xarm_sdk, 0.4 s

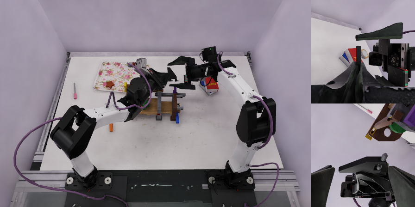R 403 -54 240, 29 77 -57, -85 -7 -52, 83. L 400 -31 249, 85 -53 5, -40 -57 71, 6. Camera -189 24 952, 53 -1 -85, 0 -100 0
right.set_servo_cartesian([403.1, -54.2, 239.8, -137.7, 39.4, -55.4])
right.set_gripper_position(820)
left.set_servo_cartesian([399.9, -30.6, 248.7, 85.9, -44.2, 61.1])
left.set_gripper_position(63)

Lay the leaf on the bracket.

right.set_servo_cartesian([392.7, -73.8, 255.3, -138.2, 39.1, -55.2])
right.set_gripper_position(848)
left.set_gripper_position(0)
